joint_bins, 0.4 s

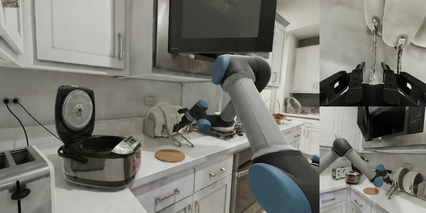R joints -211 -47 89 -171 -64 -33, 811 -203 119, 71 9 -69, 17 -98 5, 30. Camera -21 568 393, 80 -59 -9, -59 -81 3

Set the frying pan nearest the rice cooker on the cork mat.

128 129 128 125 127 130 90
